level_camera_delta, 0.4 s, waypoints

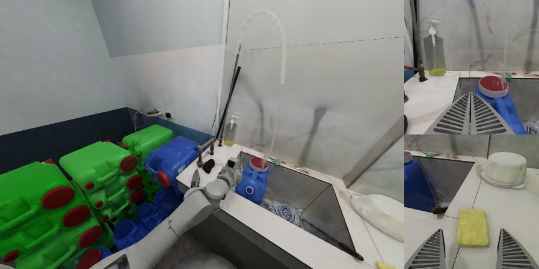R 654 580 27, 26 64 72, 94 0 -33, 102. L 220 494 498, 54 31 78, 82 0 -57, 0. Base. Camera 637, 0 50 87, 100 0 0

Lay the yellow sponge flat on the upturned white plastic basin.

R515529532500498500488 L500500500 B500500500
